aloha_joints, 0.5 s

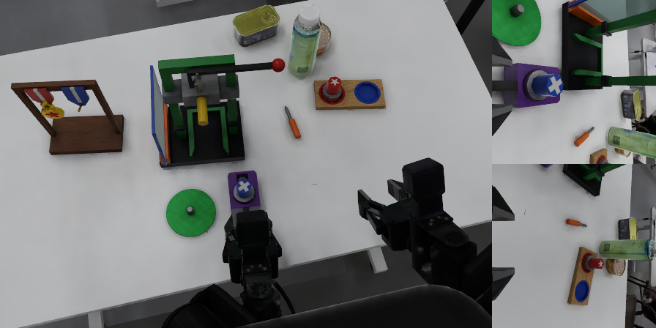R joints 25 -37 8 -126 -41 37 -21, 376 -236 117, 75 14 -65, 18 -98 0, 49. L joints -4 15 -57 -95 36 13 54, 379 -10 54, 82 -4 -57, -5 -100 0, 40. Camera 136 32 900, 39 -6 -92, -16 -99 0
[-0.064, 0.264, -0.990, -1.649, 0.636, 0.228, 0.942, 0.38, 0.431, -0.647, 0.141, -2.198, -0.724, 0.640, -0.371, 0.46]

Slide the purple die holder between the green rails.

[-0.091, 0.254, -1.031, -1.552, 0.648, 0.149, 0.924, 0.37, 0.431, -0.647, 0.141, -2.198, -0.724, 0.640, -0.371, 0.47]
